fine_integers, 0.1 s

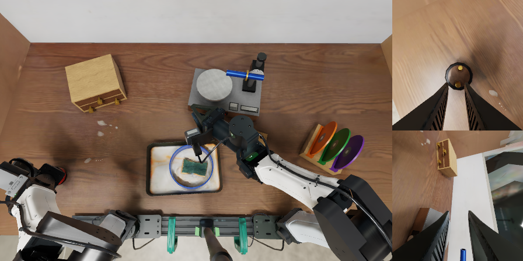R 339 41 191, 67 72 -20, 26 3 97, 33. L 147 523 78, 27 46 -84, 87 -50 0, 28. Camera 64 35 786, 34 0 -94, 0 -100 0
33950,4123,19117,9683,19585,17178,3322,14732,52277,7849,-24004,-13936,-7014,2819

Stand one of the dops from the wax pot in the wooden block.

33965,4124,19104,9700,19574,17177,3554,15015,52128,6372,-24004,-13927,-7026,2946
